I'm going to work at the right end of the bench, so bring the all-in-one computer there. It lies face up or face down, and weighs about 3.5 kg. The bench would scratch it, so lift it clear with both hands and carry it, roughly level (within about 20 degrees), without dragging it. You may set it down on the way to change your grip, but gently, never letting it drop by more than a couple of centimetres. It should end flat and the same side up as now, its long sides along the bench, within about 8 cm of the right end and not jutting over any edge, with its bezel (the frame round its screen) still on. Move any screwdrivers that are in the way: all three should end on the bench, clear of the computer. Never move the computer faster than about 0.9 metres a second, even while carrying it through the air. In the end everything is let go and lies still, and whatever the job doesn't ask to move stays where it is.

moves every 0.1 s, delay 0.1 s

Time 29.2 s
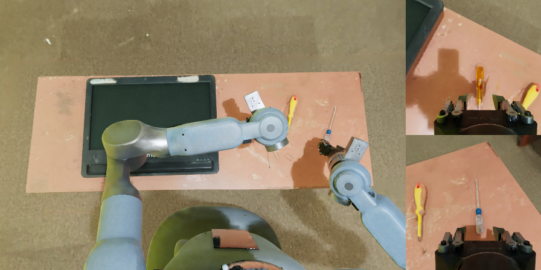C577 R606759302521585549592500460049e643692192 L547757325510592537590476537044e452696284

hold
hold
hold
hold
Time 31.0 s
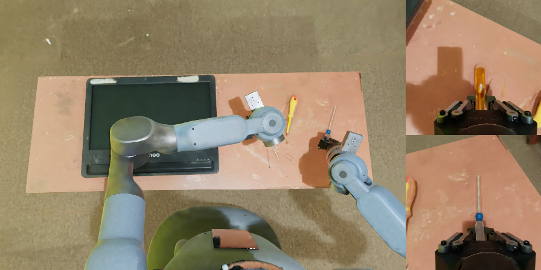C577 R610774310518585550594501465016e644692198 L550774331510592537590476536018e455694286

R501500500500500500485 L500500501500500500482
R501500500500500500485 L500500501500500500482
R501493500 L500492501
R501485500 L500485501
R500472501 L501472501
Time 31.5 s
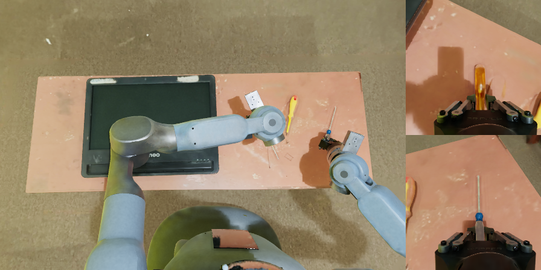C577 R611773310518585549594501465016e644691198 L549773331510593537590476536018e455692286

R499465501 L502464500e497474511
R498475502 L503474501e498478509
R498489502 L501488503
R498499499 L499501499
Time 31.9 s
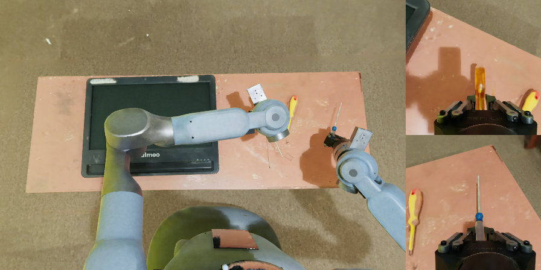C577 R611763310518585550594501465016e647686198 L550763332510592537590476536018e454686289

L500501498
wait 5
L484487498
L469474496500499501490
L453468498500497501490
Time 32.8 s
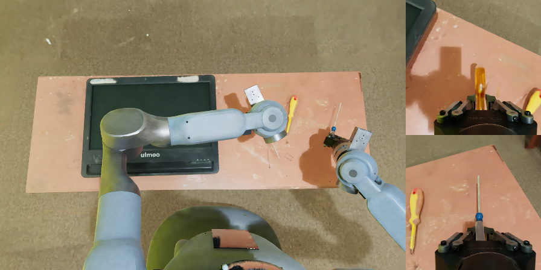C577 R610763310518585550594501465016e647686198 L545761330509593536590477536018e450684289

L447471495500498501490e451471499
Re503493504 L438481494500498502490e445472493
Re504492505 L437486494500498502490
L435493491499498502490
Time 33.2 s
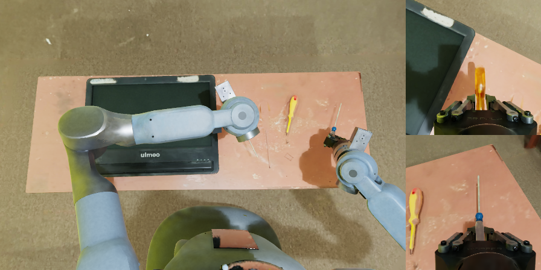C577 R611763310518585550594501465016e647684199 L519751328505593535589480541019e427675285

L435495492499498502490
L436496492499498502490
L437497493500498502490
L436498493500498502490
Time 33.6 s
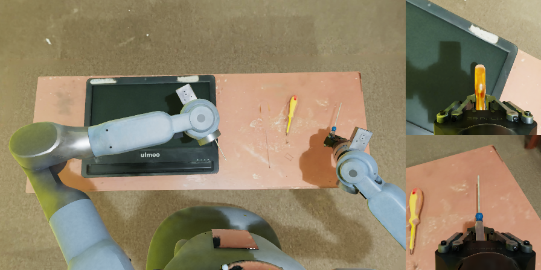C577 R610763310518585550594501465016e648683199 L492750324501594534588483545019e406671273

Re503493504 L435499492499498502490
Re503493505 L435499491499497502490
L435499492499497502490
L435499492499498502490
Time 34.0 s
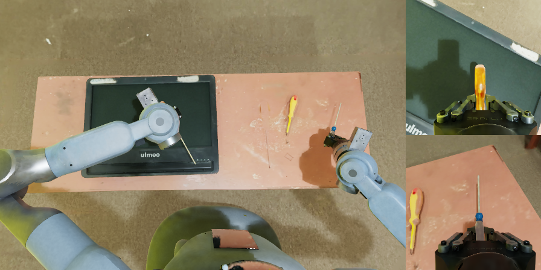C577 R610763310518585550594501465016e648683200 L466750321497594533587486548018e389666256

L434500492499497502490
R487498504 L434500492499497502490
R474495508 L433500492498497502490
R457492514501498501490 L433500493498497502490
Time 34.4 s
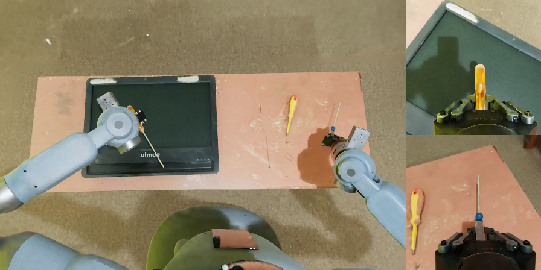C577 R606762311518585549594500465016e645688203 L440750317493595530586490551018e379661236

R452489517e480538533 L432500494499496503490
R444490519e475538543 L431499494500496503490
R441491521500498500490 L432499493499497502490
R437495521 L430500493499496502490
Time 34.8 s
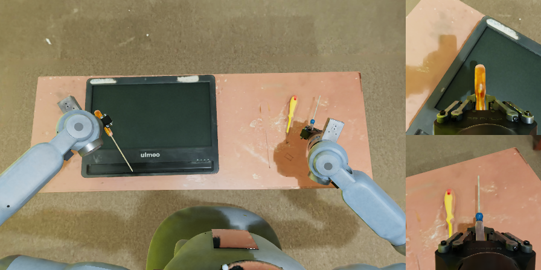C577 R588759316517585550594500466016e638700215 L416750314490595529584493554018e375656221

R440496521501498500490 L430500494499496503490
R442497521501497499490 L430502493499496503490
R446497522501497498490 L430504493499496502490
R446500523500498498490 L430508492498496502490
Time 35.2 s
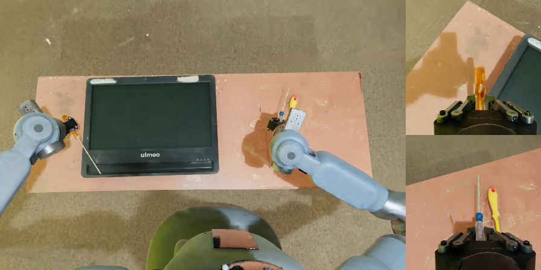C577 R562758323515585550595502469016e629699242 L390750311486595528582496557018e373653209

R446502523500498498490e463467569 L430511492498496503490
R451509522 L440523493499496503490e500493501
R455516520501499498490 L448534493499497502490e500496508
R474528511 L471543493
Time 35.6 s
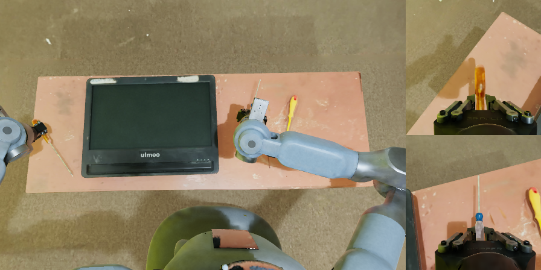C577 R539760331514585551596501472016e616690266 L366757309482595526580498560018e374651206

R491535506e486504508 L488544495
R503533501e496498504 L500536498
R503523501 L498527498
R502510501 L497513499
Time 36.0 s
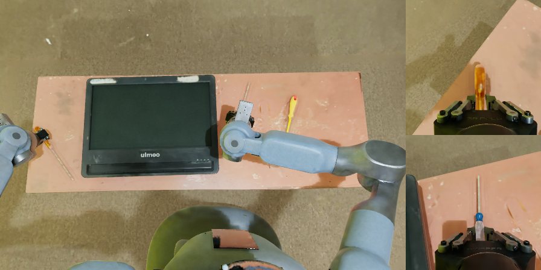C577 R534773333514585551596501472016e608692270 L361773307482595525579499561018e374654211

R502505500 L498505499
R501501501500500500519 L499500501500499500520
R501501501500500500519 L499500501500499500520
R502501500500500500516 L499500501500500500518
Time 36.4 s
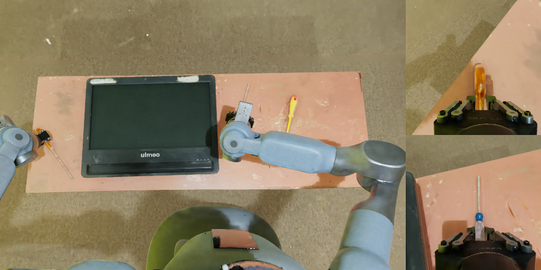C577 R534774333514585551596501472023e608692270 L361774307481595524579500561026e374654212

R502501500500500500505 L499499502500500500506
R502500500 L500500501
hold
hold
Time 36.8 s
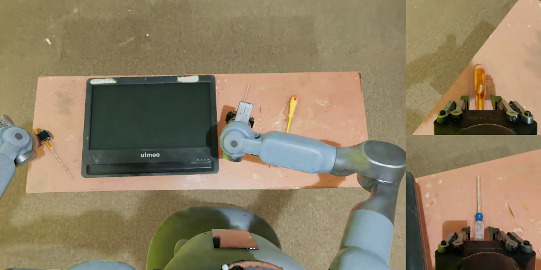C577 R535774333514585551596501472033e609691270 L360774307481595524579500561037e374653211

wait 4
R499484498 L501482498
R498468495 L502464497
R506454496 L513450500502502500500
R516452494501500500500e520462504 L525448500502504500500
R538470498501502500510e533462492 L547461503503507500500
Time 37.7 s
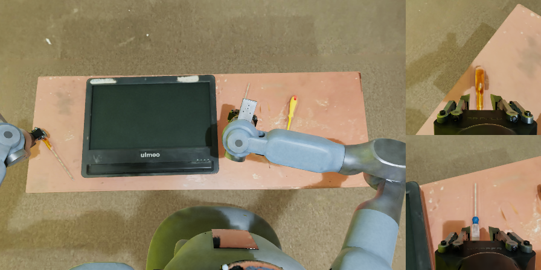C577 R537762331514585550596500472033e612687270 L363760305481595524579500561037e374651206

R553488501501502500510 L561474506504509500500
R564503499500504499514 L572486505504511500500
R561504499500503500509 L570489506504511500500
R555505500500503500511 L572493506503511500500
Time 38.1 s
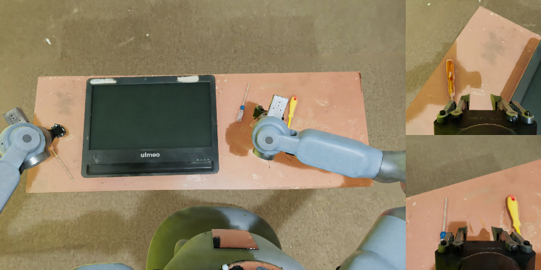C577 R561757331516585551595501468048e629676260 L388750308484594531587498550037e374650205

R553505499500503499507 L572494507504511500500
R541504499500502500508 L572496506504511500500
R535504499500502500505 L571497505504511500500
R518502500 L571498506504512500500
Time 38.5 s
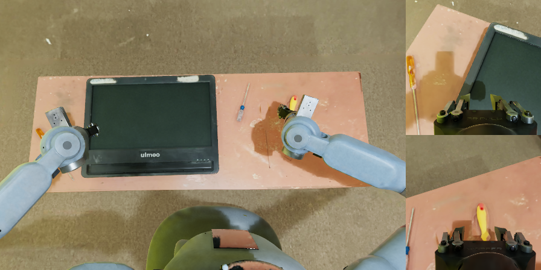C577 R578758332518585550594501465057e638672249 L416749311488592538593497537037e374655213

R507501500 L571499505503511500500
L570499504503511500500e509538537
Re499493504 L571499505503511500500e514544538
Re499492505 L571502503503510499500
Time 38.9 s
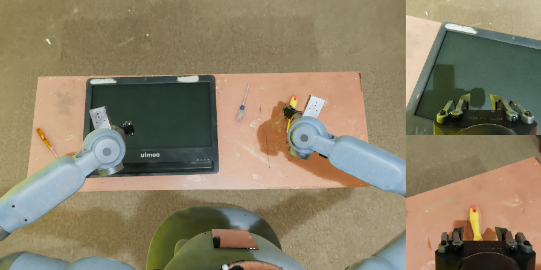C577 R580759331518585550593501464057e640671247 L439748314492590543597497524037e377665226

L571501504503511499500
L569502503503511500500
L569501505504511500500
L569503505503511499500
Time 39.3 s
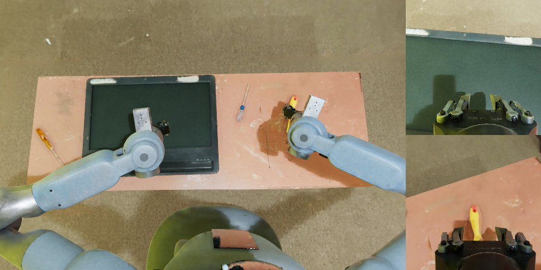C577 R580759332518585550593501464057e639670248 L467748317498588548600497509037e386681244

L567504505503510500500
L566506506503510501505
Re499493504 L567507505503511500505
Re499492504 L565511506504511501505
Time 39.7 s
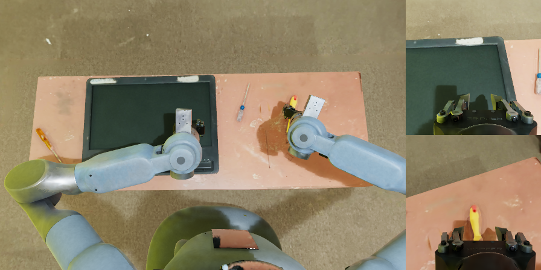C577 R580759331518585550593501464057e639669248 L498750320507585552600497492041e405693262

L564515505504511501500e545510531
L559520503503511501500e540506526
L552520506503511501500
L541519504502509501500
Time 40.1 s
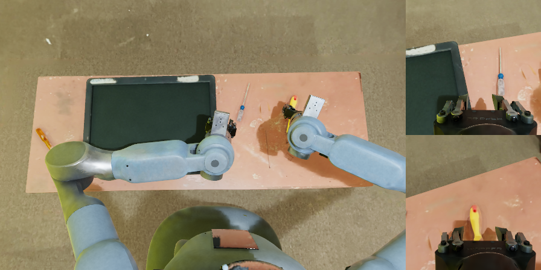C577 R580759332518585550593501464057e639668249 L520755322514582555597498478043e419697272

L533515504502506501500
L517509502501503501500
Re499495503 L506504500
Re499495503
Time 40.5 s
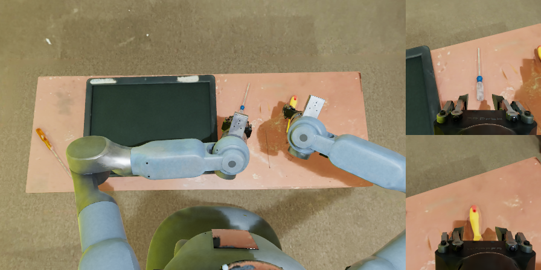C577 R580759331518585550593501464057e639667249 L531760323518581556595500470043e428699275

hold
hold
hold
R501509506500497500500 L503509505
R502517512500493500500 L505517510
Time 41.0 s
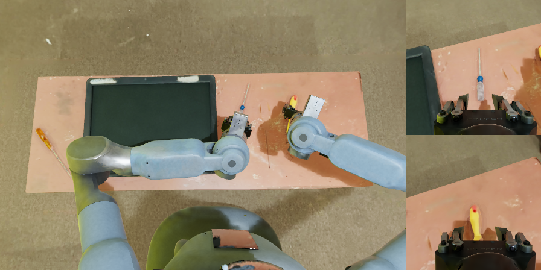C577 R580759332518585550594501465057e639666250 L531760324518581556595500470043e428700275

R506524514499494499500 L505523514500499500500
R507526515499496499500 L505525515
R505523514 L504523514
R507520511 L502521513
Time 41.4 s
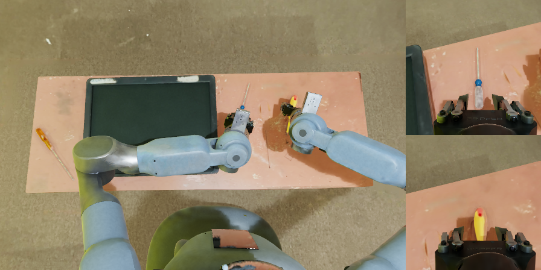C577 R581768338514585551596501473057e638668251 L534768329518581556595499470043e431701275

R505516508e497510502 L501516510
R504513506e498510500 L501513507
R501507503500500500460 L501507503500499500460
R500502501500500500460 L500503501500499500460
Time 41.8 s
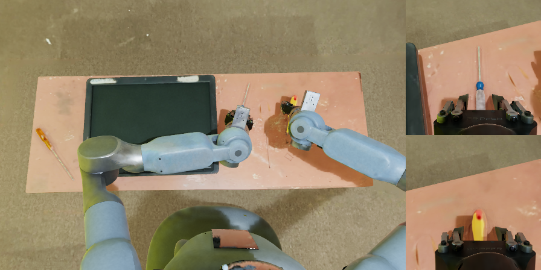C577 R582773341514585551596500473053e636672252 L535774333518581556596500471038e433702275

R500500500500500500460 L500500500500500500467
R501500500500500500471 L500500500500500500484
R501500500500500500473 L500500500500500500484
R500500500500500500473 L500500500500500500484
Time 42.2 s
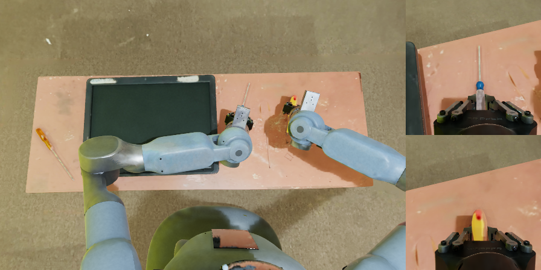C577 R582774341514585551596500473028e636672252 L535774333517581556596500471016e434703275

R500500500500500500473
R501492500 L500493500
R501485500 L500485500
R501472501 L501471501
R499464501 L500463502
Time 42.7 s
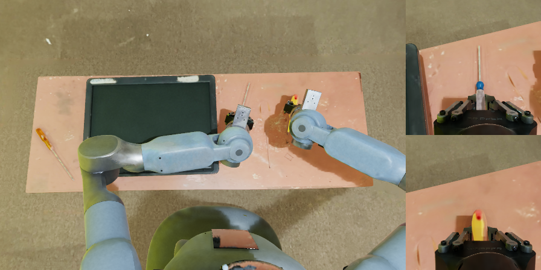C577 R582769341514585550596500473028e637670252 L534769332517582555596500471016e433701276

R499474502 L501474502
R499490501 L501489501
hold
hold
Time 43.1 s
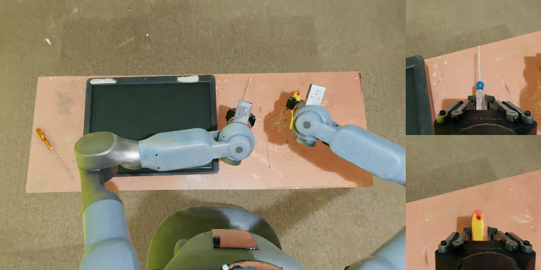C577 R582762341514585551596501473028e638668251 L535763333517581556596500471016e431698277

hold
L485486500500499500490
L471472501500497500490
L455466505501496500490
L448470503501496499490
L438480502501495500490
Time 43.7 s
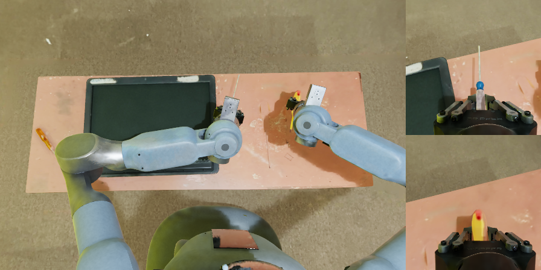C577 R582762341514585551596500473028e638668251 L518753333514581556597500476016e419693273

L438486501501496500490
L437493501500496500490
L436496501500495499490
L435498501500495500490
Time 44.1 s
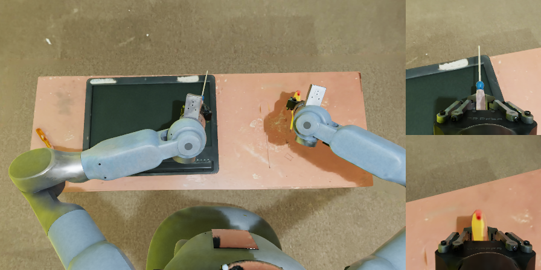C577 R582762341514585551596500473028e638668251 L492750333510581557598500483016e400685261

L435499501500495500490
L435499502501494500490
L433499501501494500490
L434499501500495500490
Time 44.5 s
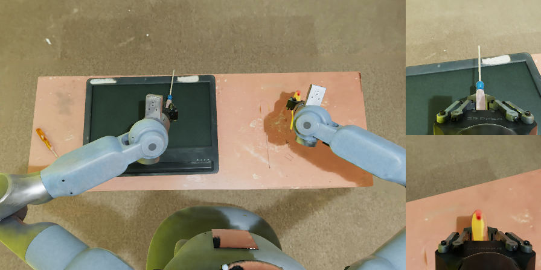C577 R582762341514585551596500473028e638668251 L466750334506581559599499490016e385676244

L433499502500495501490
L432499503500494501490e482479459
L432500502500494500490e485479460
L431500502500494500490
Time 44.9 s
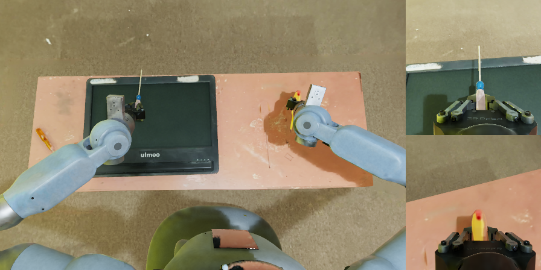C577 R582762341514585551596500473028e638668251 L443749334503581559600499496016e377667229

L430501502500494501490
L430500503500494501490
L430500502500493501490
R486495500 L429500502500493501490
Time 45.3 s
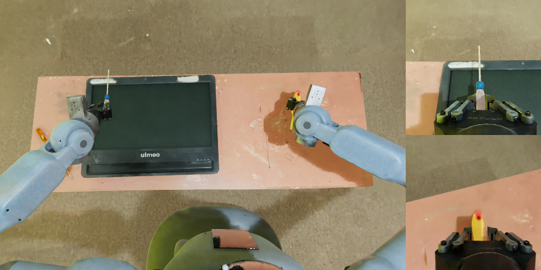C577 R582762341514585551596500473028e638668251 L417749334499581559600499503016e374658217

R472490500 L430501502500494501490
R451487502 L429503501499494501490
R445487502501500501490 L428505501499494501490
R437492500 L428508501500494500490
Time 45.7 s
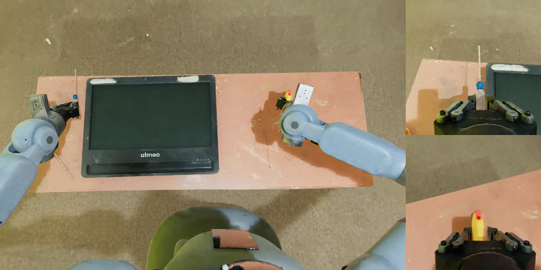C577 R568759340515585551596500472028e630670260 L387750335494581558599499511016e374653210

R434495500501500501490 L429512501500493500490
R436506500500501501490e455520535 L439526500500494501490
R442515501e454521531 L452537501500495501490
R465528501 L476545498
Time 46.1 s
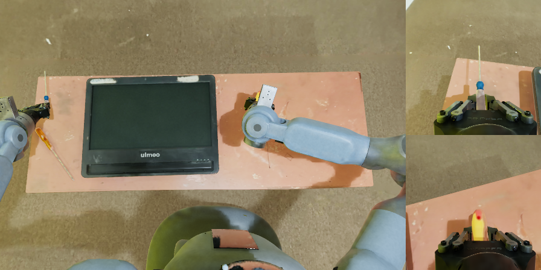C577 R543761339515585551596501471028e617676271 L364759335490581558598499518016e374654212

R485535501 L489544499
R499533500 L499535499
R498525500 L499527498
R499512502e494499504 L497512500e501510501
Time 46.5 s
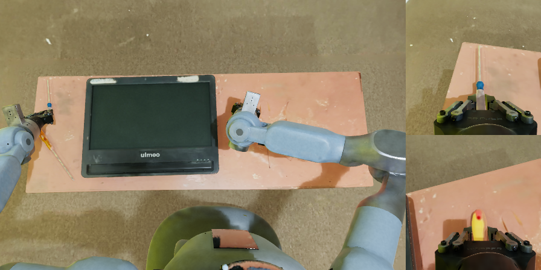C577 R539772339515585551596501471028e610681274 L362772335489581558598500519016e374659216

R499504501e496495505 L499505500e500507498
R498499502500500500519 L499500500500500500518
R497499502500500500519 L499501500500500500518
R497499502501500500518 L500500500500500500516
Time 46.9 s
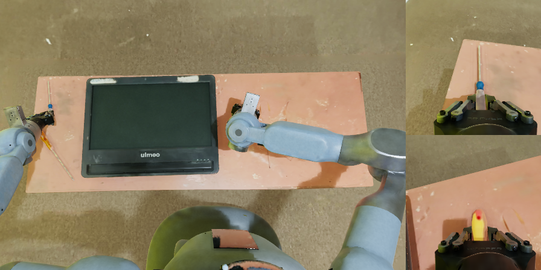C577 R539774339515585550595501470040e609681275 L362774334489581558598500519028e374661216

R499499501501500500506 L500500501500500500505
hold
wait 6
R498483497 L501482498
R497466494 L501464495
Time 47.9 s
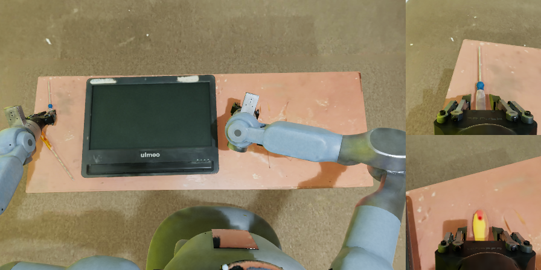C577 R539773339516585551595500470045e609680275 L362773334489581557598500519033e374660216

R506453490503493496500 L511448496501501500500
R518451484506487492500 L525447496
R531464476509481487500e534464484 L549461497501505499500
R536477474511476484500e537467477 L564474498501506500500
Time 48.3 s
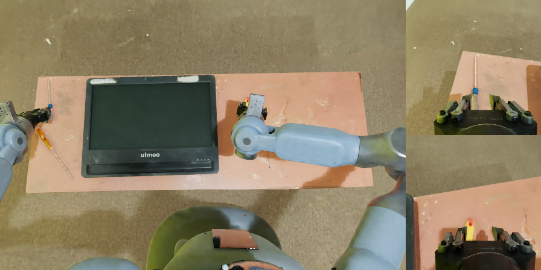C577 R544755335516580558598494481045e617671273 L367755332489581557598500518033e374652210

R541489471510474482507 L574487496500507499500
R541493472510475483507 L576489498500507499500
R541496471510476483507 L574493498500506499505
R542498471509476482500 L577494498501507499505
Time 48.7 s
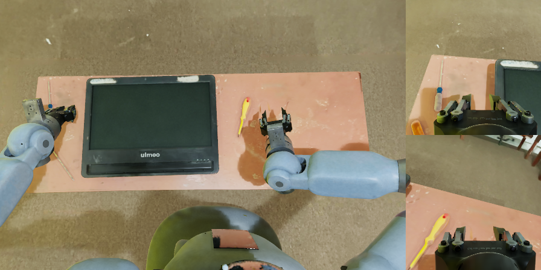C577 R560749327509563577594470514051e633660259 L393750331493581558599501511033e374651209

R539499473508478484500e540489432 L575495498501506499505
R539499476508481485500e535491425 L575496498500506499500
R534501479506485488500 L575496499500507499500
R528502483504488490500 L573497499501507499500
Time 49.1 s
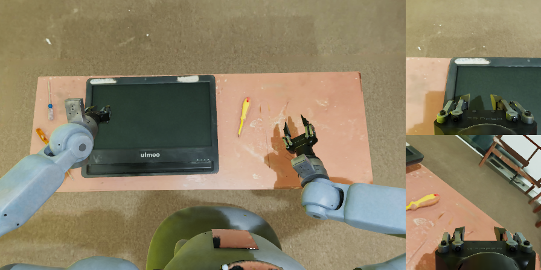C577 R574746319496550586577446535053e647656235 L421749331497581558600501504038e374661217

R517500493503494495500 L573497498501506499500e512549526
R510503498 L574498497500506498500e518555529
L574500496500506498500
R502501500 L571500497500506499500
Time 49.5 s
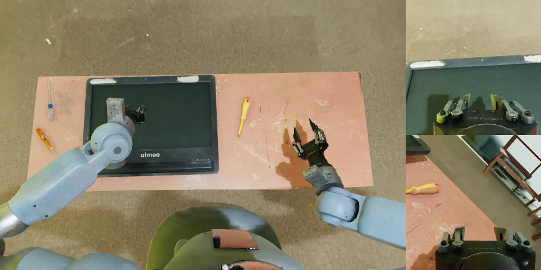C577 R580746316492548588570440539053e651654223 L449748331502581559600501496038e380679228

L573500497500506499506
L572500497500506499506
L572502497500506499506e538526543
L569503498500506499500e540519544
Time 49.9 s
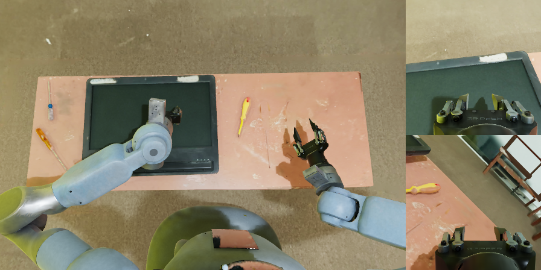C577 R580746316492548588570440539053e651654223 L477748331507581559599500489043e393695244

L568505498500506500500
L568506498500506500500
L568511497499506500506
L567514498499506500506e548507534
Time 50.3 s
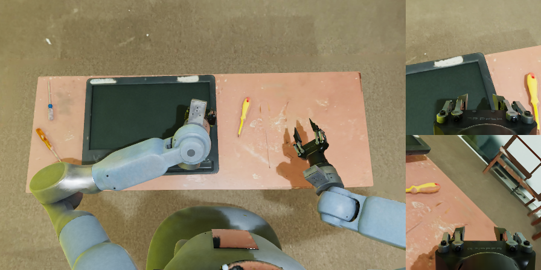C577 R580746316492548588570440539053e651654223 L508751330513581558598500479047e413704261

L561518498500505500509e543500531
L554519500500505501506
L543519499500505501506
L535515500500504500500
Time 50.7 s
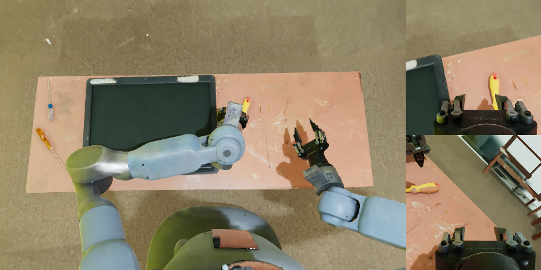C577 R580746316492548588570440539053e651654223 L529756330517581557596499473055e428706270

L517510500e513494511
L506504499e504492508
L498500502
hold
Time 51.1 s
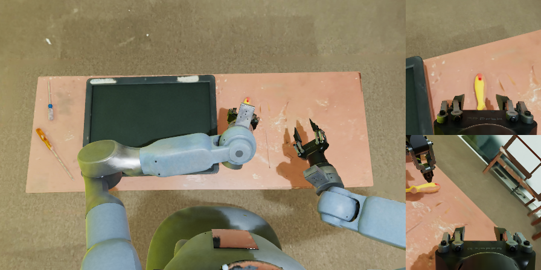C577 R580746316492548588570440539053e651654223 L536759330518581556595499470057e434706273

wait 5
L504508505
L508516510500499500500
L509522514
L508525514499499501500e513497507
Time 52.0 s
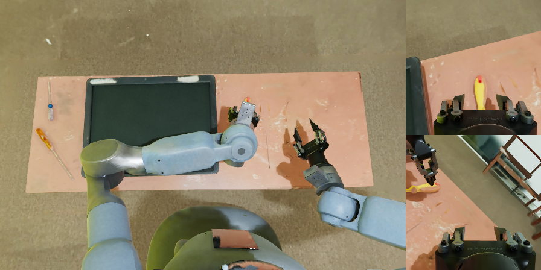C577 R580746316492548588570440539053e651654223 L538763333518581556596499470057e436706274

L505523514e510495507
L504518514
L502514510
L502512507
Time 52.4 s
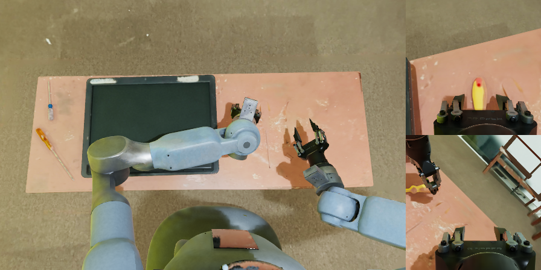C577 R580746316492548588570440539053e651654223 L540772339517581556596500471057e439705275

L502506503500500500460
L501503500500500500460
L501501499500500500460
L501501499500500500471
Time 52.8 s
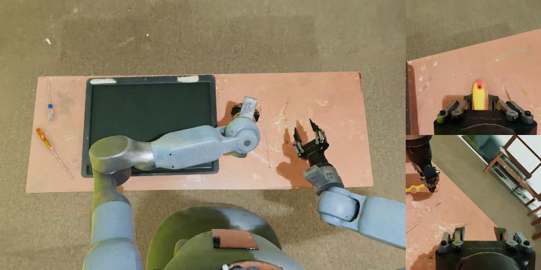C577 R580746316492548588570440539053e651654223 L540773340517581556596500472027e440706276

L501501499500500500473
L501501499500500500473
L501501499500500500473
L501493499
L501486499
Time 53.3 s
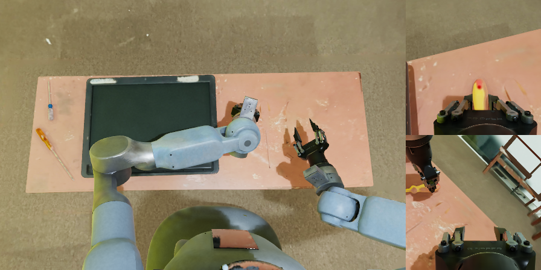C577 R580746316492548588570440539053e651654223 L540773340516581556596500472028e440705276

L501472500
L501461502e496483511
L502471503e497485509
L502486504
